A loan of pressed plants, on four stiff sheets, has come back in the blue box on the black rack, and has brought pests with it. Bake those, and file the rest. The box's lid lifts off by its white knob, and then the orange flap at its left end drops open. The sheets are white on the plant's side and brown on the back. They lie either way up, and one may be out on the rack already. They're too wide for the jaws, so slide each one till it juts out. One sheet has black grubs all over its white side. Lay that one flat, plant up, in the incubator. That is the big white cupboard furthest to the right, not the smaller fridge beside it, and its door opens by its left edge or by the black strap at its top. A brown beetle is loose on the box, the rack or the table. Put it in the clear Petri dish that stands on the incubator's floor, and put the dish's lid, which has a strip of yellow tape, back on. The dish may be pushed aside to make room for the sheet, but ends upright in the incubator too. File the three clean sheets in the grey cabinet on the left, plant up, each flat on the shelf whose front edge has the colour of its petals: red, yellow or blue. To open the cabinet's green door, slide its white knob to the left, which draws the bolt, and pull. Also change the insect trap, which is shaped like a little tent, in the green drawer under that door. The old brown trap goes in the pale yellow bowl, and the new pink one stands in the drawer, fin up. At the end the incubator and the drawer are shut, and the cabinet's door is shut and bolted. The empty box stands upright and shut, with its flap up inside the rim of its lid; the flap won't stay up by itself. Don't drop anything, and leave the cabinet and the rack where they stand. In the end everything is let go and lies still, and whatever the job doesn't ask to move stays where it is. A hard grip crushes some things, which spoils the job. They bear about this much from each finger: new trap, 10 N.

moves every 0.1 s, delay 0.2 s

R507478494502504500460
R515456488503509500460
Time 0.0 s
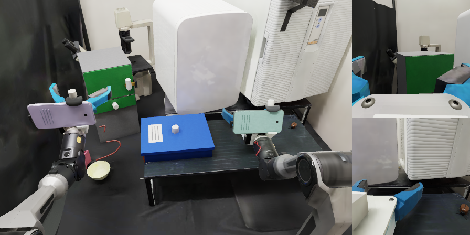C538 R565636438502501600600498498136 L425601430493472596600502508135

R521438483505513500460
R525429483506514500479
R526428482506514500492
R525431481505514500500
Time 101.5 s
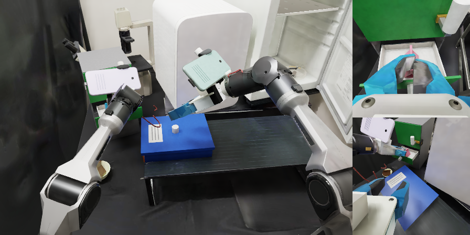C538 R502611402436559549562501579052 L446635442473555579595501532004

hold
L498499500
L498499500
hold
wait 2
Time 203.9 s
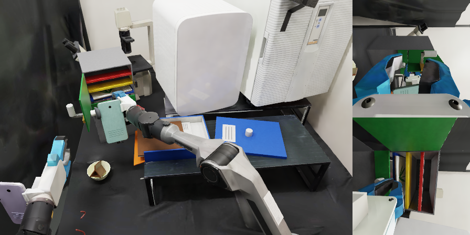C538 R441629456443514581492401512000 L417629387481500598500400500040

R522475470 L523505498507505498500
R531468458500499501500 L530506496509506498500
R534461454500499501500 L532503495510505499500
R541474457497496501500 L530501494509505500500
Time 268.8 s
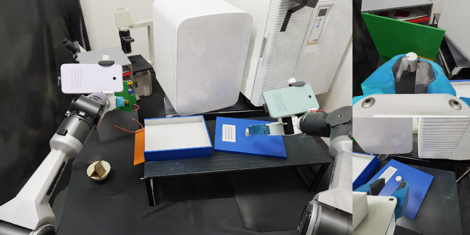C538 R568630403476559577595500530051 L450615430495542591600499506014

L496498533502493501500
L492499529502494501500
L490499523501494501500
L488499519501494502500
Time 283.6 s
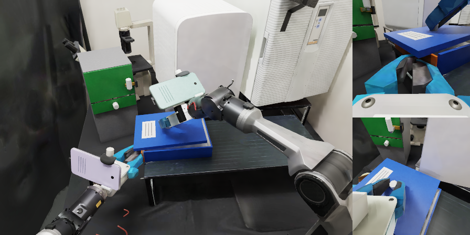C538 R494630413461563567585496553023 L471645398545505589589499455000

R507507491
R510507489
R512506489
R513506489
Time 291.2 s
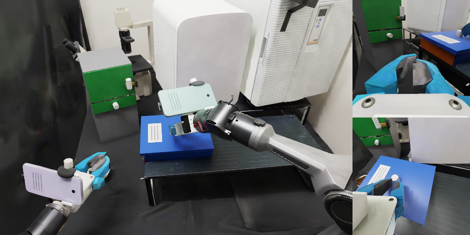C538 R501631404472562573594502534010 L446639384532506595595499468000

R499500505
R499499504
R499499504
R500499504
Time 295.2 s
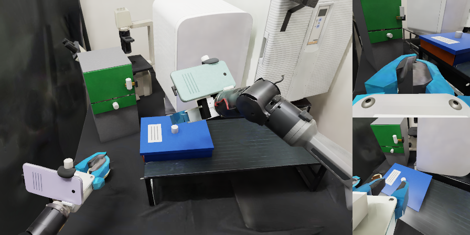C538 R506609393461558571588500548049 L446639384532506595595499468000

done
